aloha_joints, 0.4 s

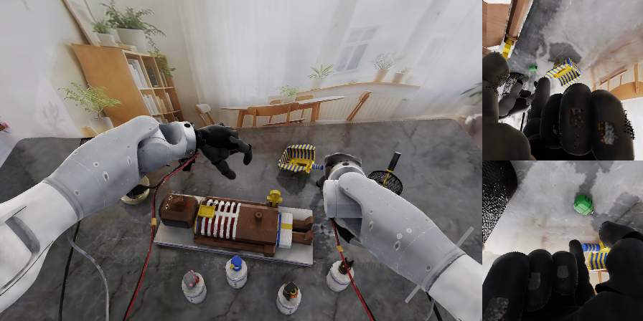R joints -57 -57 40 -74 -50 38 18, 591 -256 62, 28 30 -91, -78 62 -4, 33, tips -18 -129 217, -4 -164 201, -6 -114 116, 1 -118 100, 4 -112 83. L joints 32 -68 -22 -54 36 -32 -7, 561 -2 151, -39 -42 -82, 81 -58 -8, 43, tips -24 141 199, -14 189 192, -14 134 98, -5 130 90, 3 129 80. Camera 93 -19 711, 66 1 -75, -1 -100 -2
[0.566, -1.179, -0.388, -0.945, 0.628, -0.555, -0.122, 0.47, -0.024, 0.141, 0.199, -0.014, 0.189, 0.192, -0.014, 0.134, 0.098, -0.005, 0.130, 0.090, 0.003, 0.129, 0.080, -1.003, -0.995, 0.700, -1.295, -0.865, 0.667, 0.316, 0.35, -0.018, -0.129, 0.217, -0.004, -0.164, 0.201, -0.006, -0.114, 0.116, 0.001, -0.118, 0.100, 0.004, -0.112, 0.083]

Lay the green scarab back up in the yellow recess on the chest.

[0.566, -1.179, -0.388, -0.945, 0.628, -0.555, -0.122, 0.46, -0.024, 0.140, 0.199, -0.014, 0.189, 0.192, -0.014, 0.134, 0.098, -0.005, 0.130, 0.090, 0.003, 0.129, 0.080, -1.003, -1.030, 0.726, -1.238, -0.838, 0.678, 0.301, 0.38, -0.017, -0.130, 0.217, -0.004, -0.164, 0.201, -0.006, -0.114, 0.116, 0.001, -0.118, 0.100, 0.004, -0.112, 0.083]
